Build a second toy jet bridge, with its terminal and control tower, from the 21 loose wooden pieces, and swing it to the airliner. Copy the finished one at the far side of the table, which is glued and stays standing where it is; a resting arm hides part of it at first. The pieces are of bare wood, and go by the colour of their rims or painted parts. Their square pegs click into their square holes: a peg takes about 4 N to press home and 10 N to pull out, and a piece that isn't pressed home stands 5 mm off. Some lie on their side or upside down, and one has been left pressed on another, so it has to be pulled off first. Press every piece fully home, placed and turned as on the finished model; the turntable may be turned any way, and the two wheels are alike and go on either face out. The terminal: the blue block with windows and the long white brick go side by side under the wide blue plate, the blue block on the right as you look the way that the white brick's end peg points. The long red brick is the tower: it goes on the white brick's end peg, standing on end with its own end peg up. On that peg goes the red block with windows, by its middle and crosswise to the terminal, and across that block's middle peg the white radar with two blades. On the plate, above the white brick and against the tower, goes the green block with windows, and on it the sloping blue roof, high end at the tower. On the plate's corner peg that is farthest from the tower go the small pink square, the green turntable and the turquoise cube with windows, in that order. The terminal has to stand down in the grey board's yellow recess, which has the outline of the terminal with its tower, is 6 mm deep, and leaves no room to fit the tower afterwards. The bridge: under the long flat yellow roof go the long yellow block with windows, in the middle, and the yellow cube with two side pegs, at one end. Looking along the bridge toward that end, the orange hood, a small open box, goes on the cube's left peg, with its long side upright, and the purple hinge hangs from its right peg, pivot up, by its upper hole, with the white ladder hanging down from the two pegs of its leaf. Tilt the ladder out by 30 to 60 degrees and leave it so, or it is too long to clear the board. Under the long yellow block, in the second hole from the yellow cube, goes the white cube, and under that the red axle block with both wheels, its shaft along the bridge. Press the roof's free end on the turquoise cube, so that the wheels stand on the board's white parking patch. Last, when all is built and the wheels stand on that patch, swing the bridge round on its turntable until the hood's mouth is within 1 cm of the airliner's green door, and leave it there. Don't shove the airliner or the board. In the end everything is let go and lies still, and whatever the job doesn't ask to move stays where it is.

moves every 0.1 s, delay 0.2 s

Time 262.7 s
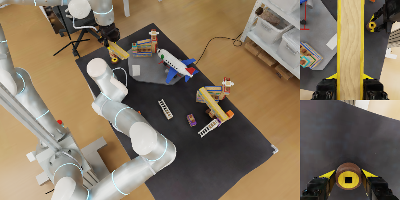C560 R457806436519596519435498576052e505704318 L444766490502600493437495423031e322669477

R488479508516536505490 L498510492488469503490
R487483507516536506490 L498510492488469505490
R488485507516536507490 L498510491488470506490
R489484508517536508490 L499510491487471507490
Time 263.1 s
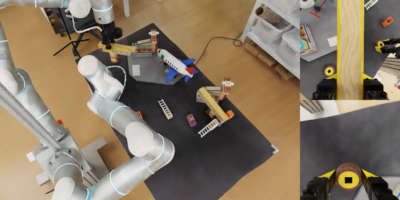C560 R453797439524593529486474596052e502699317 L444768486506597477480479404031e322670479

R488484508518535509490 L498511490487471508490
R488484507519534510490 L498511491487471509490
R488485507519534511490e491489502 L498511490486471510490
R488485507519533513490e492490502 L498511491486472512490
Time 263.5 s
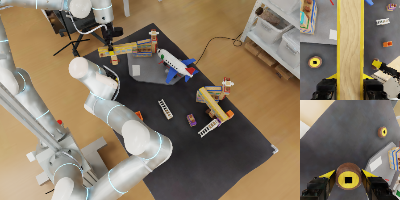C560 R450791443529588537536454581052e500697317 L445770482509593464519463409031e323671480

R489484508520533513490 L497511490486473513490
R489484507521532514490 L498511490486474514490
R488484507521532514490 L498511489485474514490
R487486507521530515490 L499511490485475516490
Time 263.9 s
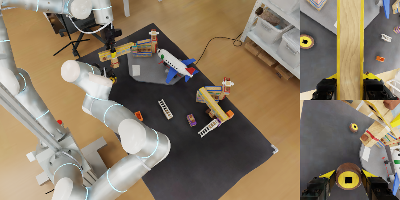C560 R446784447534581548583450526052e498694318 L445773477512585449565454440031e324672481

R486486509521528516490 L498511489485475517490
R496503512512515509490 L498510491488481514490
R505518516503502501490 L497509493491487510490
R508519511 L498505496495494505490
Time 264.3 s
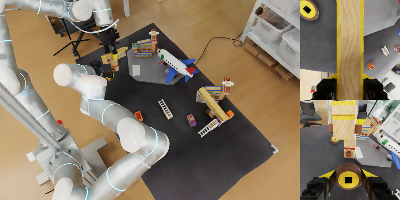C560 R443779451538574556592467481052e497695320 L446775473515576437589462476031e326672482

R506511504 L499503499
hold
hold
hold
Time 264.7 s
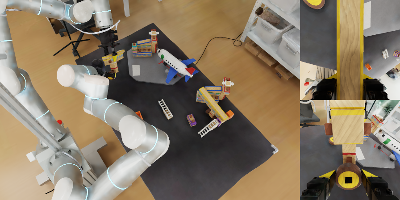C560 R445784454538574555592466481052e497697323 L445776472516574435592465482031e327673482

hold
R499492508
R500485516500498499490
R500487514
R500495508
R500501502
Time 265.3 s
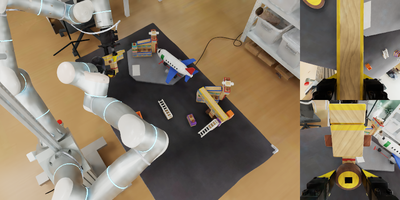C560 R446781458538574556592466482052e497697324 L445776472516574435592465482031e327673482

R500502501
hold
hold
hold
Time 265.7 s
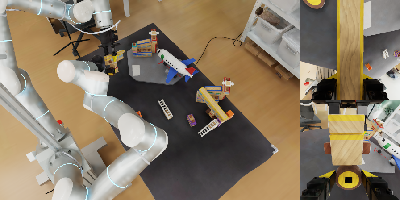C560 R445781458538574556592466483052e496698325 L445776472515574435592465482031e327673482

R502501500
R502501501
R503501501499501500490
R502501501
hold
R500501500
R500502499
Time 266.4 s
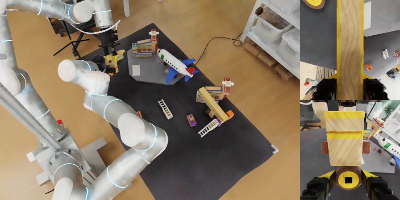C560 R446782459538574555592466483052e496698325 L445776472516574435592465483031e327673482

R501502499
R501501499
R502501499
R502501499
R502502501
R502503502
R502503502
R502502501
R502501501
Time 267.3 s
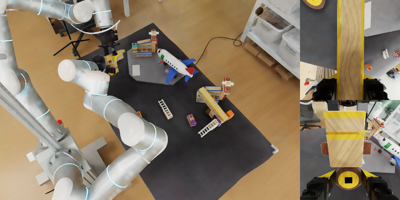C560 R446782459538574555592466482052e496698325 L445776472516574435592465483031e327673482

R502501501
R502501501
R502501500
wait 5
R498499499501499499490
R496497499502499499490
R496498498
R497499499
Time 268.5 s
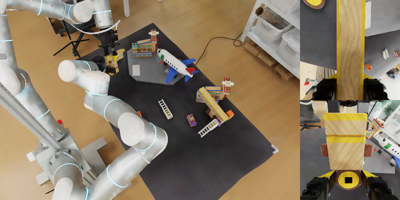C560 R446782459538573556592465483052e496698326 L445776472516574435592465482031e327673482

R498500500
hold
R500501499
R501503499
R502503498
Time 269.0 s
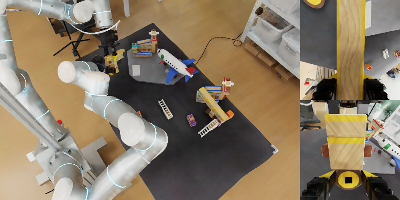C560 R446782459539573556592465483052e496698325 L445776472515574435592465482031e327673482

R502502498
R502500498
R502499499
R501499500
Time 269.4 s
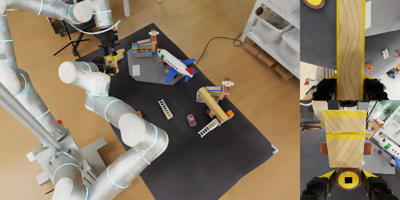C560 R447783459538573557592465483052e497698325 L445776472516574435592465482031e327673482

R500499501
R499500500
R498500500
R499501501
R500503502
R500502502
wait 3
R498499500503500500490
R495498499505499500490
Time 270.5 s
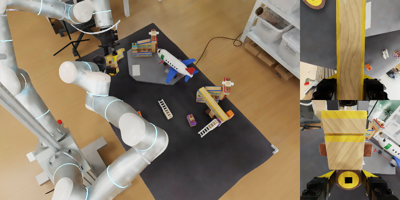C560 R447783460538573557592465483052e497699325 L445776472516574435592465483031e327673482

R496501497
R497501497
R498501499
R499501500
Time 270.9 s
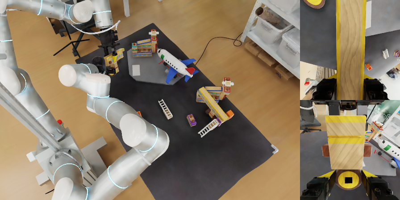C560 R446783460538570560592466482052e498699325 L445776472515574435592465482031e327673482

R500502499
R501503498
R502503498
R502502498
R503500498
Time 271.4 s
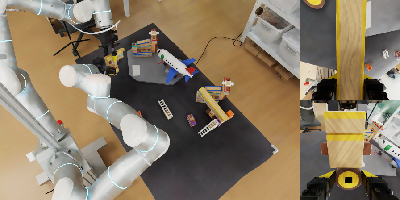C560 R447783460538570560592466482052e498700325 L445776472515574435592465482031e327673482

R503500499
R502499500
R501499500
R500499501
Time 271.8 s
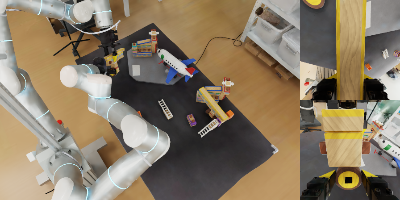C560 R447783459537570560592466483052e498700324 L446776472516574435592465482031e327673482

R499499501
R498500501
R498500500
R499501501
R501502502
R501502502
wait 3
R499499498
R498497496502499499490
R496496494503499499490
R496497492
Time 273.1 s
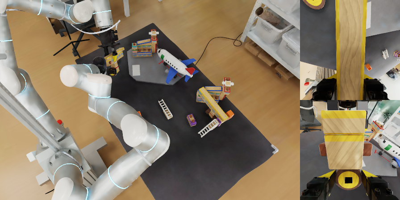C560 R447783460538569561592465482051e498700324 L445776472516574435592465482031e327673482

R497498495
R497498497
R496498499
R496499499
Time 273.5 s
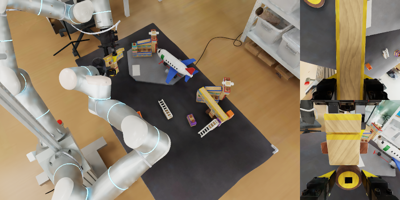C560 R447783458538569562592465482051e499700323 L445776472515574434592465482031e327673482

R496499499
R496498499
R496498499
R497499499
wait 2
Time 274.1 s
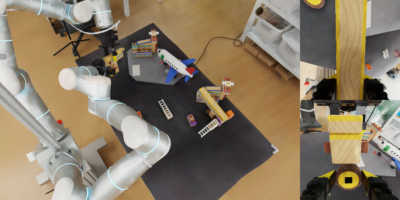C560 R446782458538569562592465482051e499699323 L445776472515574435592465482031e327673482

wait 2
R510492497 L502500515
R519484495498501501490 L505499530
R529481496497502502490 L517488530499499501490
R532481500498501501490 L528477521497500501490
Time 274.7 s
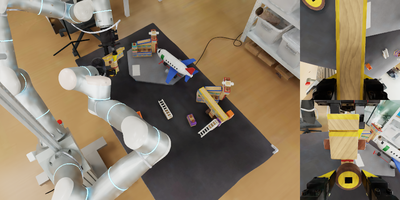C560 R449780457538570561592465483051e500699321 L446776476515574434592465482031e329673483

R526495507 L530474506497501500490
R518509513 L527478499498501500490
R509512509 L514489497
R505509504 L507497499
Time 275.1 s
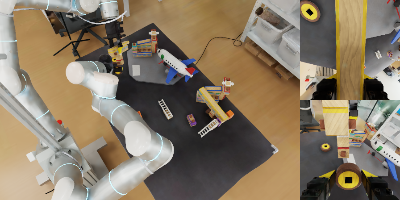C560 R457777459537571560592466483051e501698316 L455767481514571431592466483031e335674484

R502502501
hold
hold
hold
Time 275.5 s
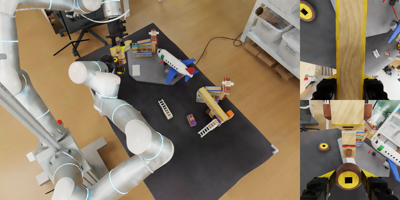C560 R458779459538571559592466483051e502699318 L457766481514571431592465483031e338675485

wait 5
R498493507501503503490
R496486514502505506490
R495478519504505507490
R494476520504505507490
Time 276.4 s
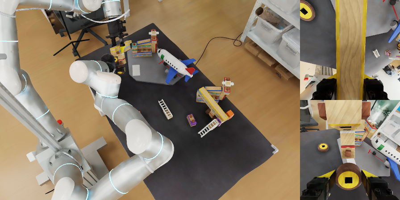C560 R459778461537573558593470479051e501700319 L457766480514571431592466483031e338675485

R496485513503503504490
R497493508
R497499502
R498499501
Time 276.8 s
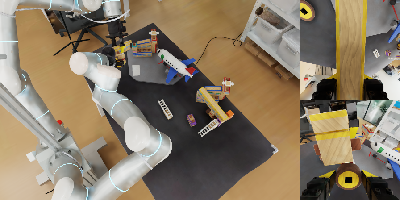C560 R458772467535572559593476474051e500700321 L457766480514571431592466483031e338675485

R498499501
R498499500
R498499500
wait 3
R500501500
hold
R501502501
R503503501
R504503500
R504502500
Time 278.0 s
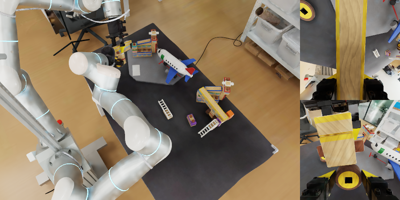C560 R457772467535572560594476474051e500700321 L457766480514571431592466483031e338675485

R503501501499501500490
R502501501
R502500501
R501501500
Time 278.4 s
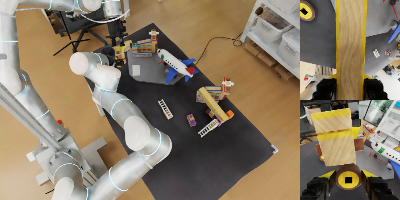C560 R458773467535572559593476474051e500700322 L457766481514571431592466483031e338675485

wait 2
R501501499
R501501501
R502502503
R502502503
R501501502
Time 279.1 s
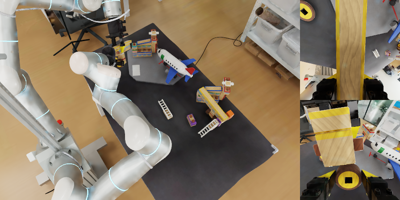C560 R458773468535572559593476474051e500700322 L457766481514571431592466483031e338675485

hold
L500499498
L500499498
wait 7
R498499499501499500490
R495497499502498500490
R497498498
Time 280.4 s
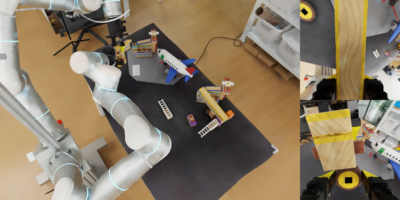C560 R458773468535572559593476474051e500701322 L457766481514571431592466483031e338675485

R498498499
R499499500
L500500503
R500501500 L500501503
